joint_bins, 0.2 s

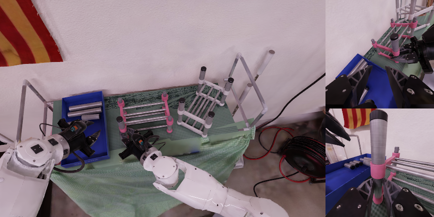R joints -36 -95 22 -55 52 10 -21, 619 224 42, 81 54 -24, 55 -83 -4, 16. L joints -38 -40 63 -71 -82 2 -38, 605 313 132, 59 -45 -68, -77 -58 -28, 41. Camera 264 126 813, 49 -8 -87, -16 -99 0

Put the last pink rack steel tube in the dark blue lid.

128 128 128 128 128 128 128 0 123 155 120 94 106 121 152 118
